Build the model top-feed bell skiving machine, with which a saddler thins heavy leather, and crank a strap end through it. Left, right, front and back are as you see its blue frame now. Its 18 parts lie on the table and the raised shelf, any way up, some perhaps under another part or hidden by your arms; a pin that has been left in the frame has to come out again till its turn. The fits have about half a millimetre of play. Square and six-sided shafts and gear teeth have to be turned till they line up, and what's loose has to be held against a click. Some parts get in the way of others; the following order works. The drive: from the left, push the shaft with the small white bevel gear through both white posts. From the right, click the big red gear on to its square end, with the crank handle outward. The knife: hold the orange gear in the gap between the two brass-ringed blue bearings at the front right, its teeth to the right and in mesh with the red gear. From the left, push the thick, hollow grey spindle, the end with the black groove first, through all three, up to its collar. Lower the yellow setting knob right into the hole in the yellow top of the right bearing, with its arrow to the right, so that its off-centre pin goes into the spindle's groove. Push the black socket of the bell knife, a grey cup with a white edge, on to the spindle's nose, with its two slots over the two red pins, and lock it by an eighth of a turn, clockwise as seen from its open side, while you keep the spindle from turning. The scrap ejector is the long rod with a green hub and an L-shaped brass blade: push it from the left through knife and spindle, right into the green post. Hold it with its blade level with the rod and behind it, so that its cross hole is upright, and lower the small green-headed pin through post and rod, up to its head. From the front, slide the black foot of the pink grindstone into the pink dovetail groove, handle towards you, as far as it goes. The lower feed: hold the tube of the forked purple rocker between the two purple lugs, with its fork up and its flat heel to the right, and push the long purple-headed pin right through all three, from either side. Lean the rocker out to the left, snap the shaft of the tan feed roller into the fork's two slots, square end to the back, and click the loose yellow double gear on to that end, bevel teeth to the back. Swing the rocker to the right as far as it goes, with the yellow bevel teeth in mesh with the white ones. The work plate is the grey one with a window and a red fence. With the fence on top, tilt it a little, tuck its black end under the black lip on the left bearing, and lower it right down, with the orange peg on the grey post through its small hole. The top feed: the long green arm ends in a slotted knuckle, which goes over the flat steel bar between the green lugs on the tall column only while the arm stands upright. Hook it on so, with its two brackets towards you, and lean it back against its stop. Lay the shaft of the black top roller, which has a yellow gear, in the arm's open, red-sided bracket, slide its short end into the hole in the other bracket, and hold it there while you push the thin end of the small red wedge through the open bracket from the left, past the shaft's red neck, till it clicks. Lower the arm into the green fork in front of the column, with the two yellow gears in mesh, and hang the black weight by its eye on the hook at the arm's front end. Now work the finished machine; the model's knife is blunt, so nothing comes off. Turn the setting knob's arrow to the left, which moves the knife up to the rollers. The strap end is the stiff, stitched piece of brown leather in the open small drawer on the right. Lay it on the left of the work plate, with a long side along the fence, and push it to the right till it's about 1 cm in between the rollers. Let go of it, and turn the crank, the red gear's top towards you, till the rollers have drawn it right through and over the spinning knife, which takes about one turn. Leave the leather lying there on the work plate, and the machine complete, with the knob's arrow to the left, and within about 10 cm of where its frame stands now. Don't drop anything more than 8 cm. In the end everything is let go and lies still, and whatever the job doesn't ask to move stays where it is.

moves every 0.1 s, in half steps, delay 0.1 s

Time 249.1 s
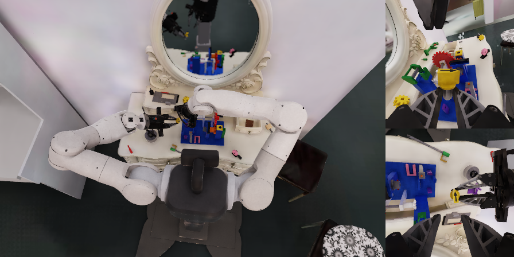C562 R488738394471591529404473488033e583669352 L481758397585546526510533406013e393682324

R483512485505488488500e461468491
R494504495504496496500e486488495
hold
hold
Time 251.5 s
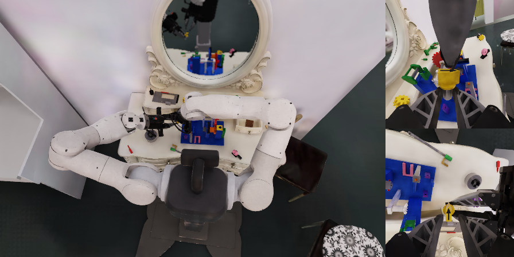C562 R485746394472592528404476482026e576667353 L481758397585546526510533406013e393682324

R499512506
R498514504
R498512502
R498512502
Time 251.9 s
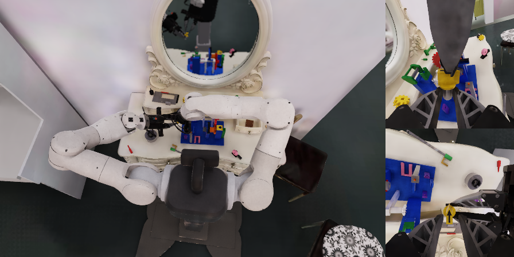C562 R485748395472592529404476483026e575668354 L481758397585546526510533406013e393682324

R498512502
R498510502
R498508502
R498508502
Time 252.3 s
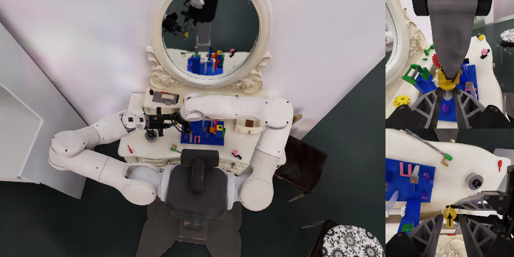C562 R484749395472592529404476483026e575668355 L481758397585546526510533406013e393682324

R498508502
R498510502
R498510502
R498512502
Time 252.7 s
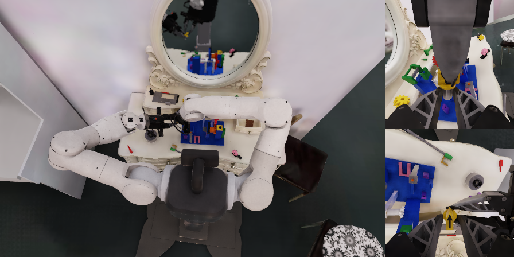C562 R484751395472592529404476483026e574669355 L481758397585546526510533406013e393682324

R496510502
R496510502
R498508502
R500506502
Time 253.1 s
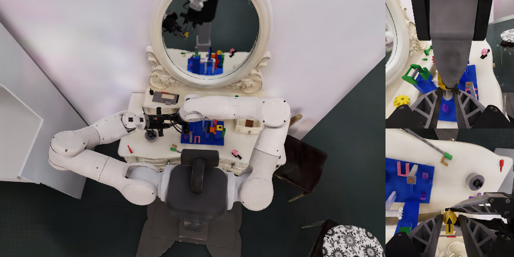C562 R483752396472592529404476483026e573669356 L481758397585546526510533406013e393682324

hold
R500502500498500500475
R500500500498500500475
R500502498500500500488
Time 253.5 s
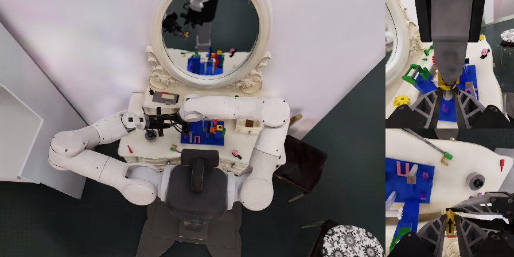C562 R483753396472592528405476483009e573670356 L481758397585546526510533406013e393682324

R502502498500500500492
R502502498500500500492
R502502498500500500492
hold
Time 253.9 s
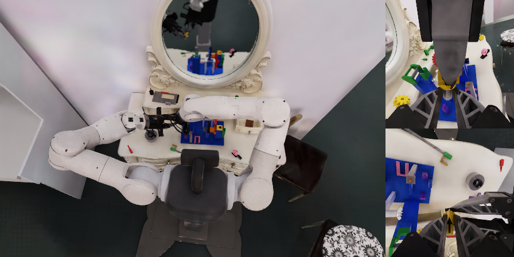C562 R483753396472592529405476483009e573670356 L481758397585546526510533406013e393682324

hold
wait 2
L500498500500500500514
L500498500500500500514
L500498500500500500511
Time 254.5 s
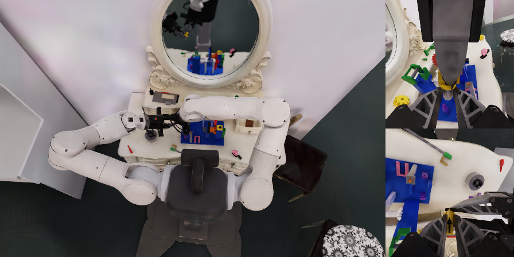C562 R483753396472592529404476483009e574670356 L481757397585545526510533406025e393682324

hold
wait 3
L481492494
L467484489
L477486494
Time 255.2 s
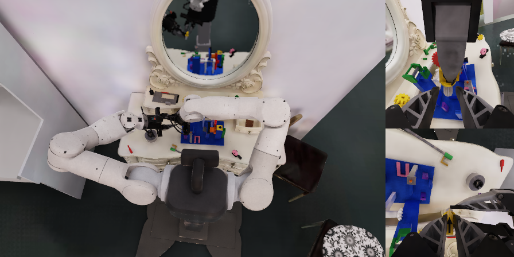C562 R483753396472592529404476483009e574670356 L478756396585546525510533406026e392682322

L482486496
L479486494
L478486496
L482490497
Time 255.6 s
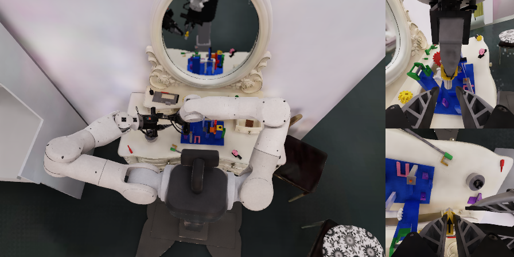C562 R483753396472592529404476483009e574670356 L474754395585546525510533406026e392680318

L486492497
L488492497
L490492497
L490494499
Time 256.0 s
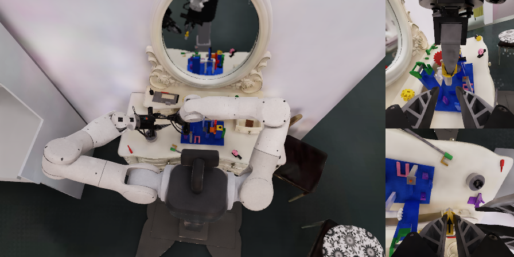C562 R483753396472592529404476483009e574670356 L471752394585546525510533406026e392678316

L490496499
L490496499
L494496499
L496496500
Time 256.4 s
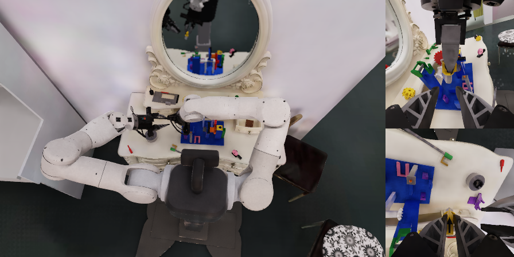C562 R483753396472592529404476483009e574670356 L470751394585546525510533406026e392677315

hold
hold
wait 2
R510496501498492498492 L496494502501500508500
R522494502498484494492 L494488502501502516500
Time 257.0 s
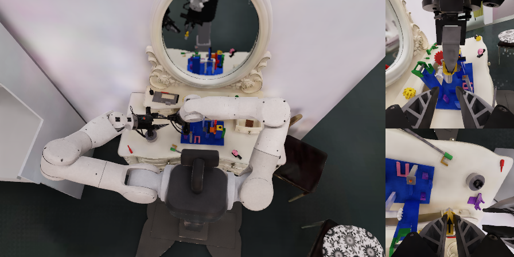C562 R484753395472592527405476480009e575670356 L469751394584547526510533406026e393676314

R529492508501482494492 L496482500501504518500
R527494506502484496492 L496486500499502516500
R526494504500484496492 L492488501499502516500
R528494504500482494492 L488490501499504518500
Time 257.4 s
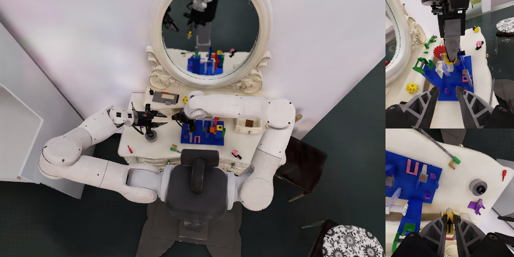C562 R489752396472593523407480468009e579670355 L467748394578558524504534406026e396669313

R529494506500482494492 L486490505501504518500
R525494506500484494492 L487490507501502516500
R527494506501484494492 L480492506501502516500
R529494506501482494492 L477494508501502518500
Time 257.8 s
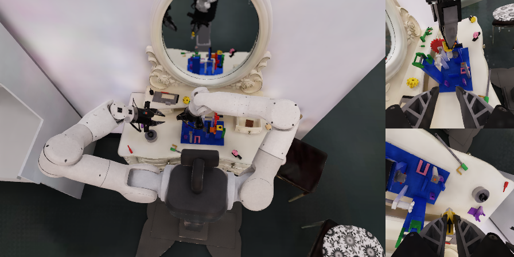C562 R495750397473595519411484456009e582670353 L464746395571567523498534406026e400664313

R531494506500482494492 L475496508500502520500
R524496504500484496492 L479496508499502516500
R524498504500484496492 L477500508501502516500
R524498502500482494492 L473502508501502518500
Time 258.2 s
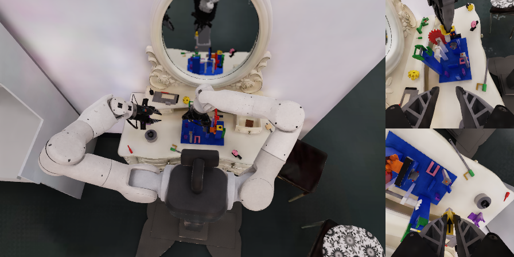C562 R500750397475596515417487445009e586672352 L459746396563575522492534406026e403661313

R526496504500482494492 L471500508499504518500
R524496504500484496492 L473500508499502516500
R524500504500484496492 L473502508499502518500
R524502502500482494492e508502495 L472504506499502518500
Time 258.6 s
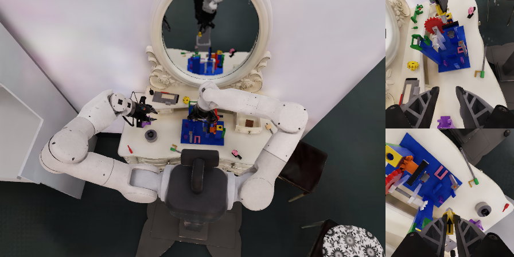C562 R506749398477597512425490435009e588672351 L453746398553582521487532406026e406657313

R524502502498482494492e488458481 L471504508501502518500
R527502506500484494492 L473506508501502518500
R533504509501484492492 L475506508499504518500
R535508505501482492492 L474508506499504518500
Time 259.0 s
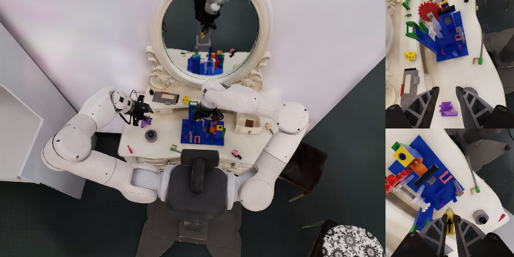C562 R510750398478597508434491426009e586667348 L448746399543588520481531407026e409655315

R535508505501482492492 L475508508499502518500
R528506504499484492492e485476487 L478508506499502516500
R526510504499484492492e487484493 L480512506499502516500
R529512506501484494492 L482516505499502518500
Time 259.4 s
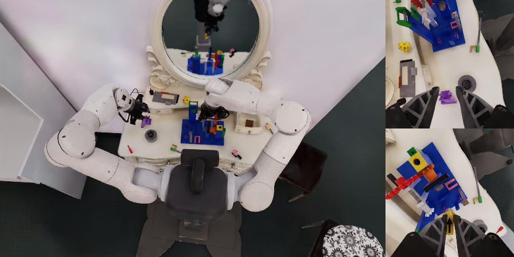C562 R516751399483598505444494418009e584663346 L443748400533593519476528407026e413652317

R528514504500482494492 L484518505501502518500
R526514502498482494492e490490497 L486518503501504518500
R522514500498484496492e477478492 L490522501499504516500
R531514506501484492492 L494524500499502516500
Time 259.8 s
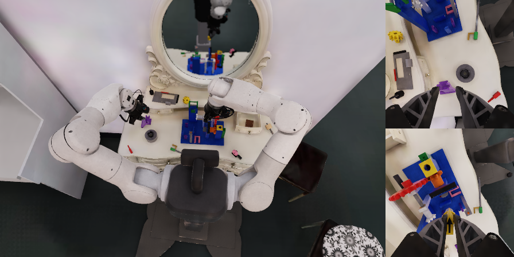C562 R521754399485599502454495411010e584662346 L440751402521596520471525408026e417650320

R528516504501484492492 L494526500499502516500
R524516502500484494492e471480494 L496526498499504516500
R518514501498488496492e465474491 L498520498499502512500
R527512506501488494492 L502510498
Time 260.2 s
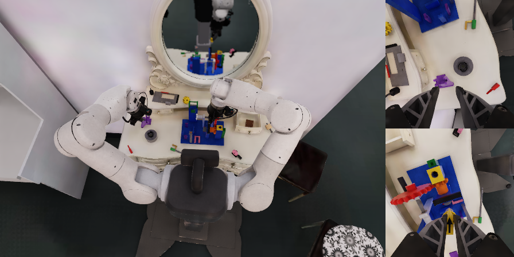C562 R526757399489599500464496407010e580659345 L438755402511598519468522408026e420649323

R527514506501484494491
R526516502500484494492e480492500
R524518502500484494492e478492502
R522512502500488494491
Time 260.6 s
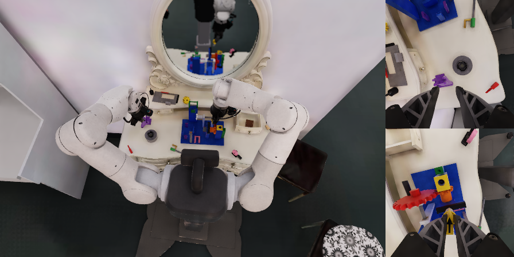C562 R530760400492600500475498403010e577657345 L438756402510598519467522408026e420649323

R518512503500490494492
R518514503500488494491
R518514501498488496491
R518512501500490496491
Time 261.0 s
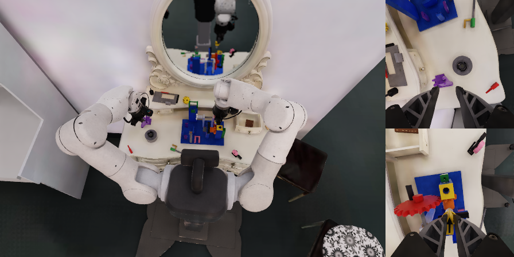C562 R534762401495600499482498402010e576657345 L438756402510598519467522408026e420649323

R516512501500490496491
R514512499500490496491
R512510499500492496491
R510508499498494498491
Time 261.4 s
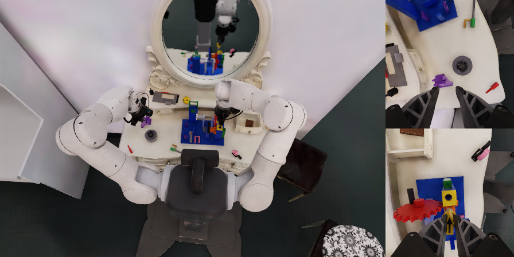C562 R536764401497600499488499401010e576658346 L438756402510598519467522408026e420649323

R508510497498494498491
R506510500
R504510500
R506510500500496498491
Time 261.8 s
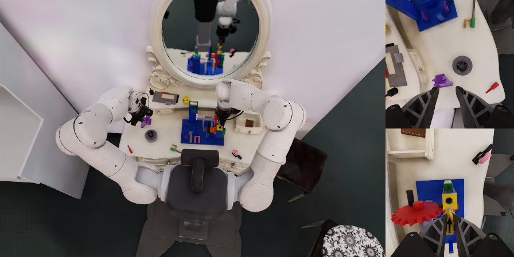C562 R537766401498600498490498401010e576658347 L438756402510598519467522408026e420649323

R506512498
R506512498500496498491
R506510498
R506510500500496498491
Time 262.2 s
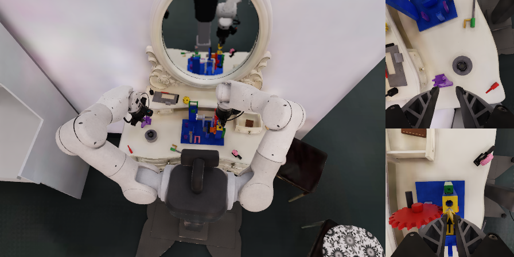C562 R538767401498600498492498400010e576659347 L438756402510598519467522408026e420649323

R506510500
R506512500500496498491
R506510500500494498491
R504508498
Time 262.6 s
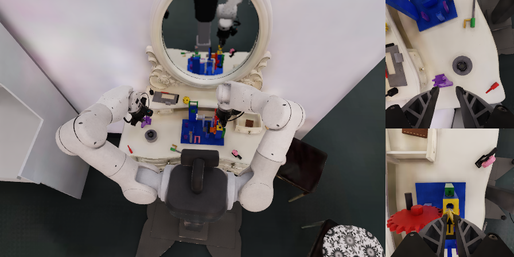C562 R539769401499600498494498400010e576660348 L438756402510598519467522408026e420649323

R502504498
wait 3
R502506498
R502510498502502500491
R502508498
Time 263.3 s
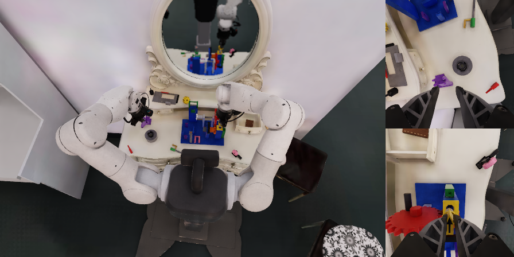C562 R539770401500600499495499400010e576660348 L438756402510598519467522408026e420649323

R502506496502502502491
R502508498
R502506498500502502491
hold
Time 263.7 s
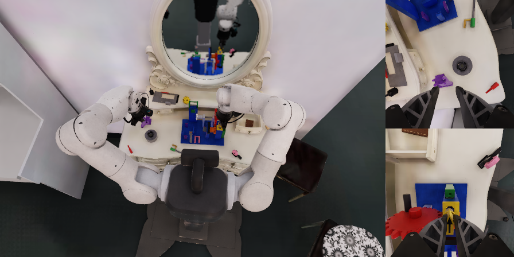C562 R539771401499600500494500400010e576660348 L438756402510598519467522408026e420649323

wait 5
R500502500
R500504500
R500506500
R500506500
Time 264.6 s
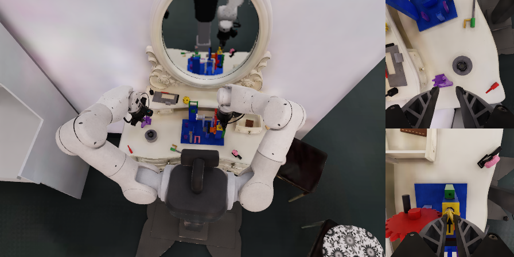C562 R540772401498600500494500400010e577661348 L438756402510598519467522408026e420649323

R500506500
R500506500
R500504500
R500504500
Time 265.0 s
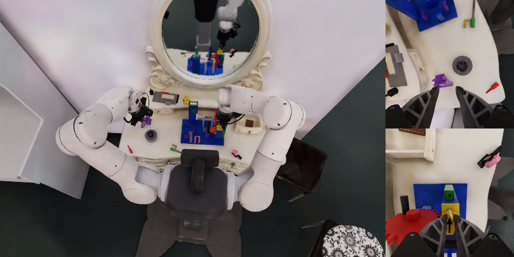C562 R540773401498600500493500400010e577661349 L438756402510598519467522408026e420649323

R500506500
R500508500
R500508500
R500508500
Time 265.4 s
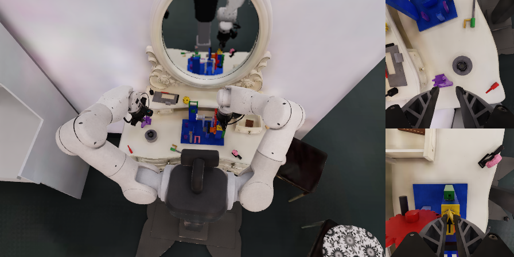C562 R540775401498600500493500400010e577662349 L438756402510598519467522408026e420649323

R500508500
R500510500
R500510500
R500508500
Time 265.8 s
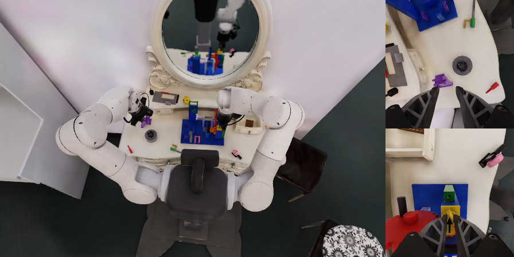C562 R540776401498600500493500400010e577663350 L438756402510598519467522408026e420649323

R500508500
R500510500
R500510500
R500508500
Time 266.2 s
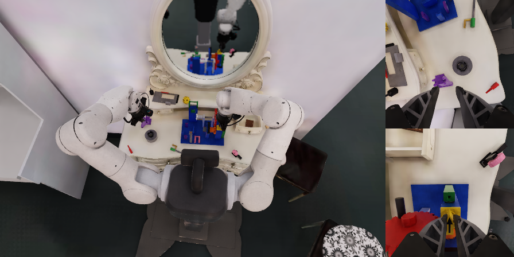C562 R540778401498600500493500400010e577663350 L438756402510598519467522408026e420649323

R500500500
hold
R500498500
hold
R500500500
R500502500
R500504500
R500504500
R500506500
R500500500
hold
R500498500
hold
R500500500500500500514
R500500500500500500514
R500500500500500500511
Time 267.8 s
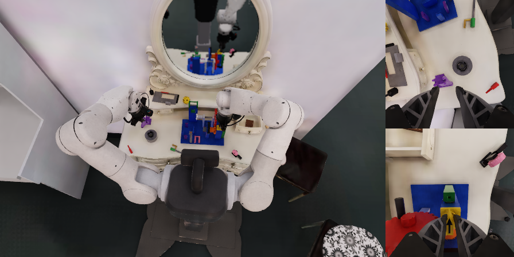C562 R540778401498600500493500400021e577663350 L438756402510598519467522408026e420649323

hold
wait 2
R500478500
R500458500
R500432502
